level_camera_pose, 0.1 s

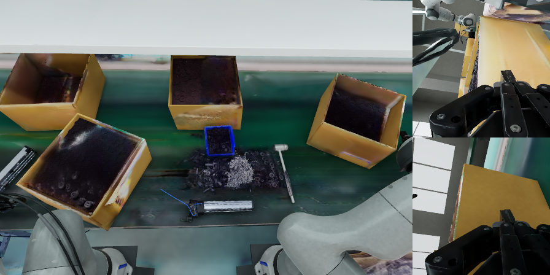R 861 825 505, 4 12 99, 22 97 -13, 0. L -590 803 202, 100 7 2, -7 98 -21, 0. Camera 942, 3 87 50, 100 -3 0
R715706376504512599522597487000 L352701301600507502493598479000

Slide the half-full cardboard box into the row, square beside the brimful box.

R714706378506512599513598487000 L354701301600509496491599488000
